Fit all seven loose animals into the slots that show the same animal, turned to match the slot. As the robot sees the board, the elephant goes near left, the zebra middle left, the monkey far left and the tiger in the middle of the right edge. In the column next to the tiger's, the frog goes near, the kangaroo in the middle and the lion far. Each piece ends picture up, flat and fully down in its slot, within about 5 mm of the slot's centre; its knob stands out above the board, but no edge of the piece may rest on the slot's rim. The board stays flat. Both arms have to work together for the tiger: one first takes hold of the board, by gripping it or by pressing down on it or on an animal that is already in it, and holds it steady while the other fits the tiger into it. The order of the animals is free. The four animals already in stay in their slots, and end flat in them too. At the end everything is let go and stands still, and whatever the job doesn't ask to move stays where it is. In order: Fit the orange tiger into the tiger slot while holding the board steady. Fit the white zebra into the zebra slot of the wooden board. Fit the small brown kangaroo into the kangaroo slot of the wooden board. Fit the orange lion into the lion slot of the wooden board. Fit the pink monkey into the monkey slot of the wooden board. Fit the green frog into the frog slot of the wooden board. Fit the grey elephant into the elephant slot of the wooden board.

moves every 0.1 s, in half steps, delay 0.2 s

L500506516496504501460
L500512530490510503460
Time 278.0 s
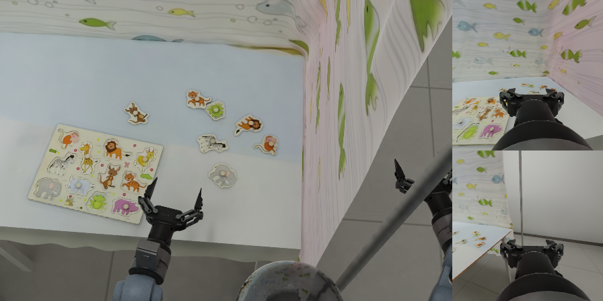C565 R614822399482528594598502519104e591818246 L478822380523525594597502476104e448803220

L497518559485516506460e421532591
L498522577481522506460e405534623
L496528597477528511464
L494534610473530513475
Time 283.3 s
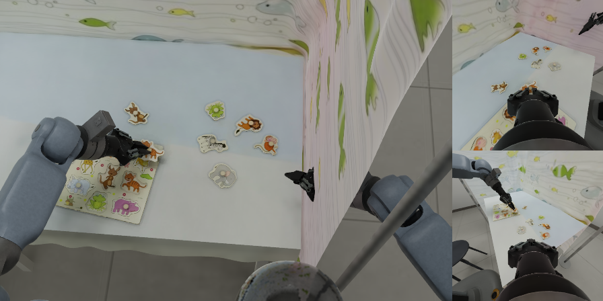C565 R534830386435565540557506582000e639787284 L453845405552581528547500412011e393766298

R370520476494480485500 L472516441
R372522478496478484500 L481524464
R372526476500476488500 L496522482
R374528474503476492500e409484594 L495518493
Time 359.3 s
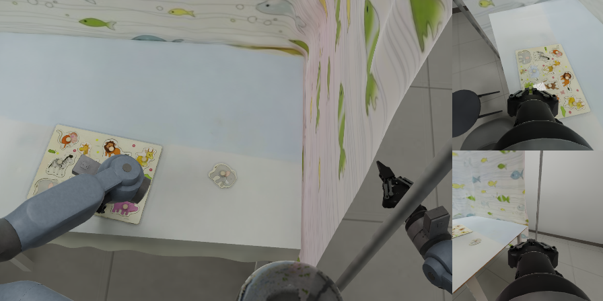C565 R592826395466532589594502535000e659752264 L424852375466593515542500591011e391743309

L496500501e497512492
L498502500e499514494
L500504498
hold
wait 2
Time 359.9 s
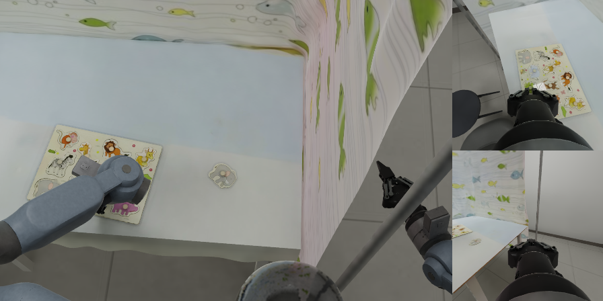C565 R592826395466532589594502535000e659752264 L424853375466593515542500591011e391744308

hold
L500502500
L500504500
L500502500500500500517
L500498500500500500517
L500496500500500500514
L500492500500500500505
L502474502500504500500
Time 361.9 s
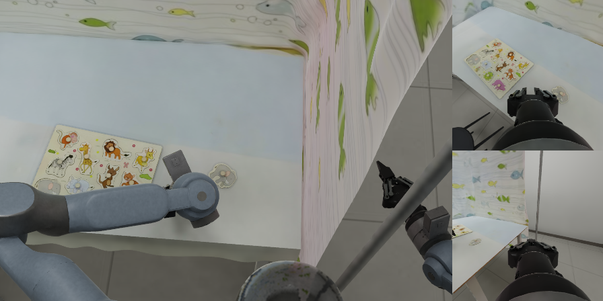C565 R592826395466532589594502535000e659752264 L476845384480589541591501541026e408750331

L597502516504536501500
L565510520504522501500
L533520522502512500500e529492523
L510516513e516490512
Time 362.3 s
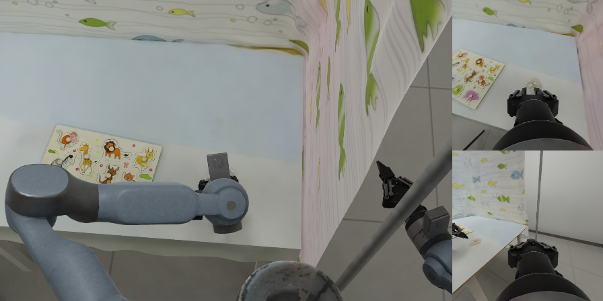C565 R592826395466532589594502535000e659752264 L501845389494587549599500512026e419751341

L499504506
hold
hold
hold
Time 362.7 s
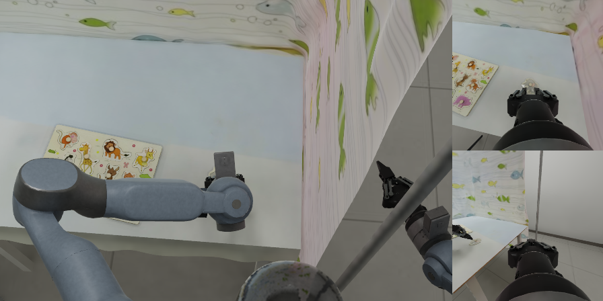C565 R592826395466532589594502535000e659752264 L502848390495587549600500509026e422751343

L499512510
L499526520
L495530525
L495528523
L498518516
L497512508
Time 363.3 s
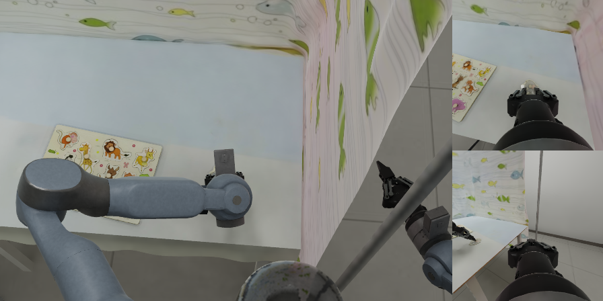C565 R592826395466532589594502535000e659752264 L502852395496587549600500509026e423752343

L501506504
Le507494505
L502500500500500500474e507492505
L500498500500500500474
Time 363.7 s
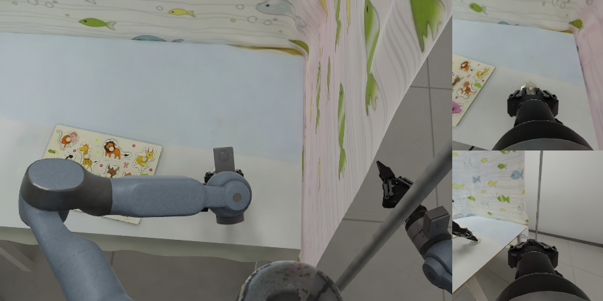C565 R592826395466532589594502535000e659752264 L501854396495587549600500509026e424753343

L500500500500500500483
L500500500500500500490
L500500500500500500490
L500500500500500500490
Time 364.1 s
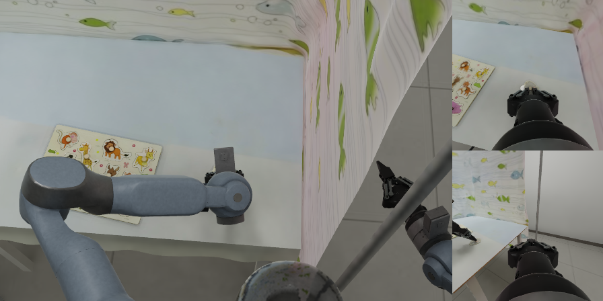C565 R592826395466532589594502535000e659752264 L501854396495587549600500509011e424751344

L500486500
L500472500
L477454497500494500490
L453446496500488500490
L414462493502486500490
L388484488502484500490
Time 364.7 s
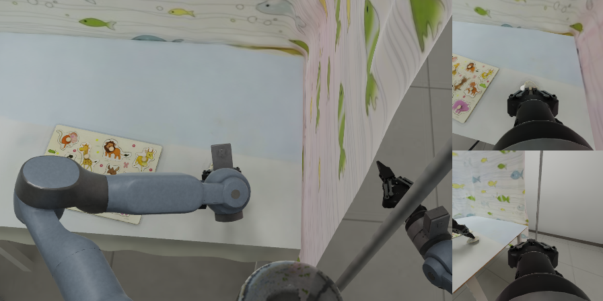C565 R592826395466532589594502535000e659752264 L496847395492587549599501514011e419748340

L369498482500482500490
L375498484500484500490
L373498486500484500490
L375498484500482500490e432498410
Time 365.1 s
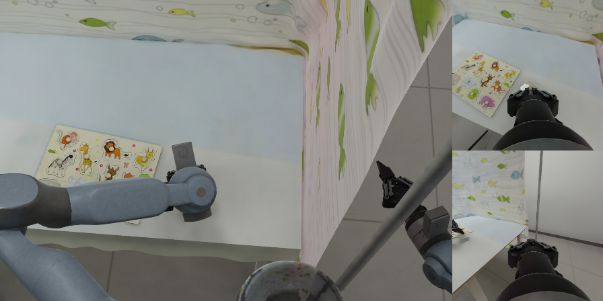C565 R592826395466532589594502535000e659752264 L475845393487587548597500525011e406745330

L371498486500482500490e438500405
L375500484500482500490
L371498486500482500490
L371498488500482500490
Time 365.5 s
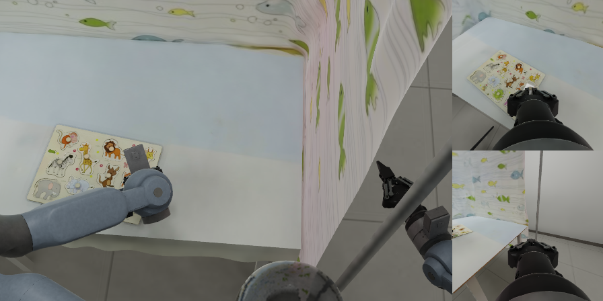C565 R592826395466532589594502535000e659752264 L448845390481587546593501537011e393743312

L366498489500480500490
L368500489500482500490
L363500487500482502490
L363500487500480502490
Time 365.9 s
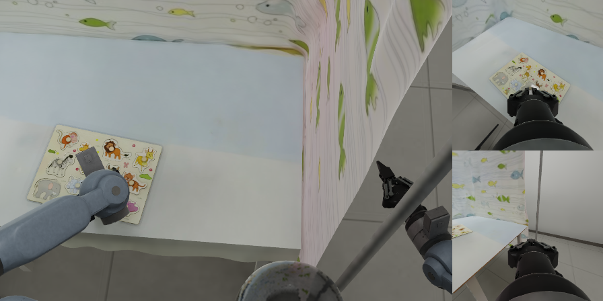C565 R592826395466532589594502535000e659752264 L420845387476587543587500549011e385739295

L380502491500482500490
L396504491500484500490
L431514495500490502490
L457524497500494502490
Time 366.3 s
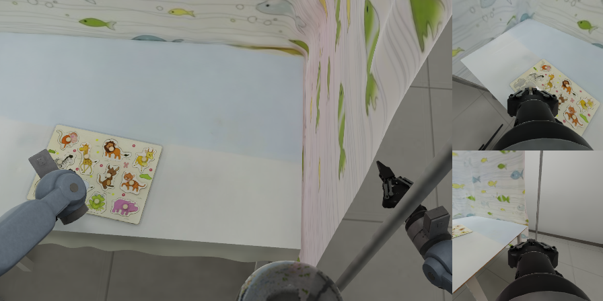C565 R592826395466532589594502535000e659752264 L398845385471587540582500558011e383737285

L482526498
L490518499
L498508498
hold
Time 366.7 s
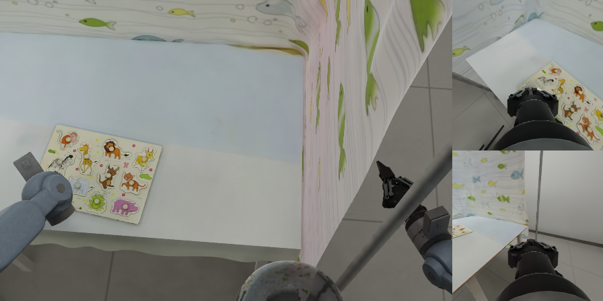C565 R592826395466532589594502535000e659752264 L391849385469587539579500561011e383737284

hold
hold
L500508500
L500514500
L500514500
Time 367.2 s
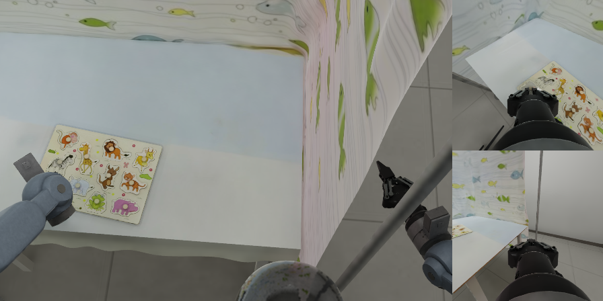C565 R592826395466532589594502535000e659752264 L391850385469587539579501561011e383737285

L498508500
L498504500
hold
hold
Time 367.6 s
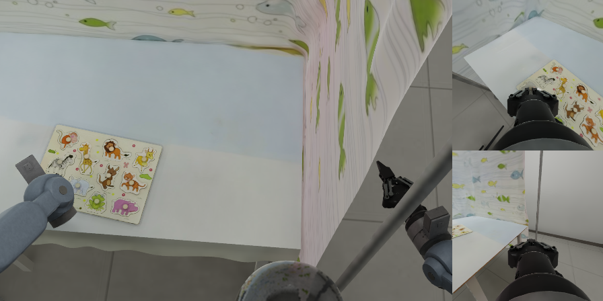C565 R592826395466532589594502535000e659752264 L391852385469587539579501561011e383737286

hold
L500502500
L500504500
L500504502
hold
L502500500
L501500496
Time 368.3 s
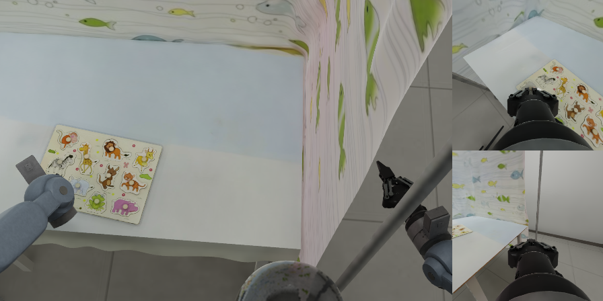C565 R592826395466532589594502535000e659752264 L391852385469587539579501561011e383737286

L499502496
L498502498
L498502500
L500504500
hold
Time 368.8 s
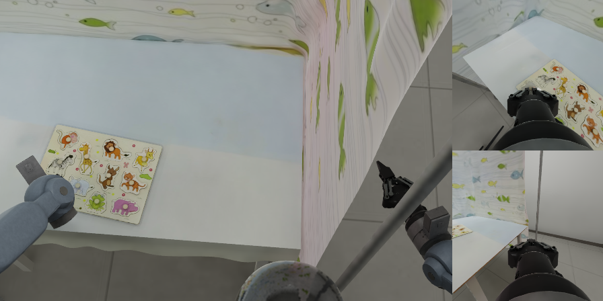C565 R592826395466532589594502535000e659752264 L391853385469587539579501561011e383737286

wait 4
L500502500
L500502500500502500517
L500500500500502500517
L500496498500500500514
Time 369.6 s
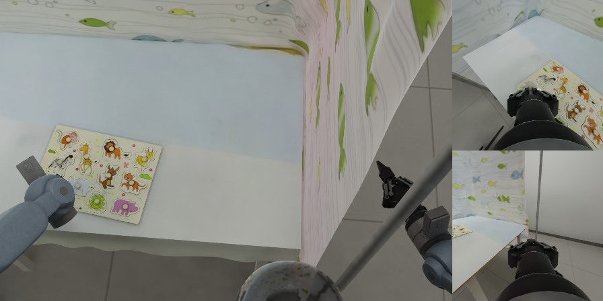C565 R592826395466532589594502535000e659752264 L391853385469587539579501561012e383738286

L500492500500500498505
L502480500
L500468502
L503448506
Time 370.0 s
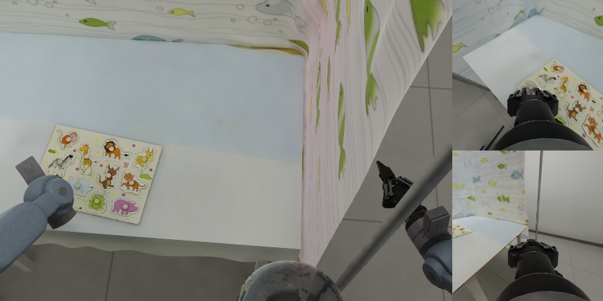C565 R592826395466532589594502535000e659752264 L390853384470587539580501561026e383737285

L504434503
L510420497
L514414486
L523444473
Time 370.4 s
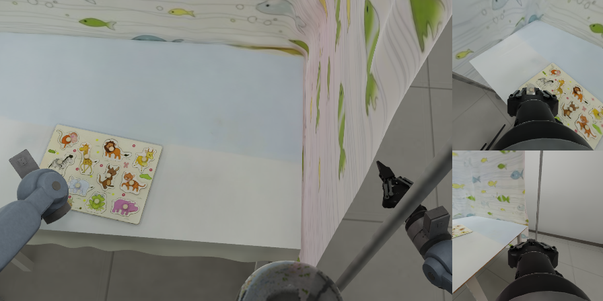C565 R592826395466532589594502535000e659752264 L390841383469587538579501561026e382736279

L529476462
L521496471
L511498491
L502496502
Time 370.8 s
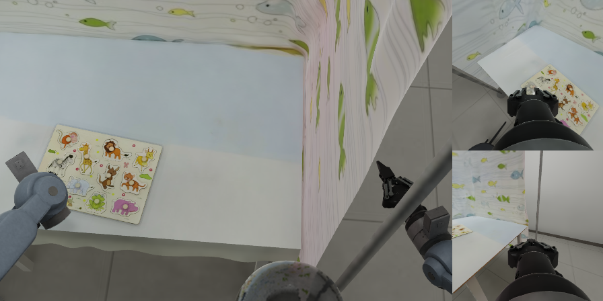C565 R592826395466532589594502535000e659752264 L393834378470587539579500561026e382735272

hold
hold
hold
hold
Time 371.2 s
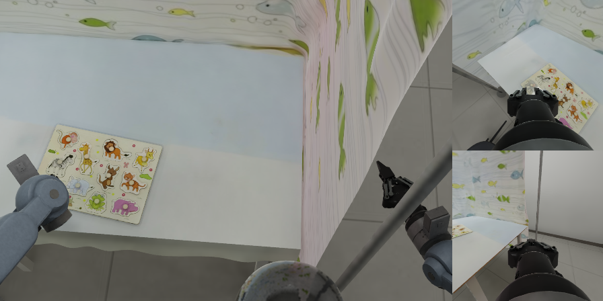C565 R592826395466532589594502535000e659752264 L394834377470587539580500561026e382735271

hold
hold
hold
hold
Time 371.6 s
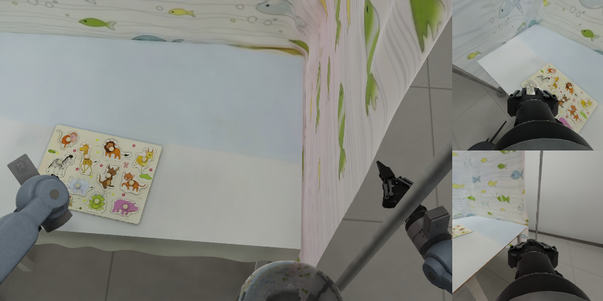C565 R592826395466532589594502535000e659752264 L394834377470587539580500560026e382734271

hold
hold
hold
hold
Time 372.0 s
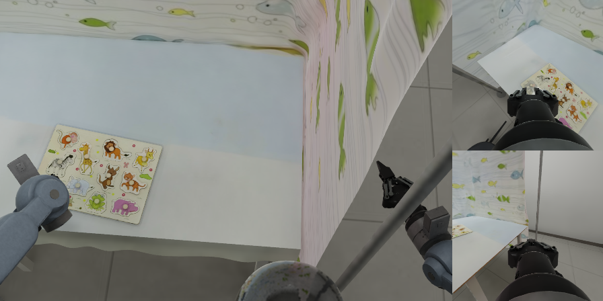C565 R592826395466532589594502535000e659752264 L394834377470587539580500560026e382734271

done
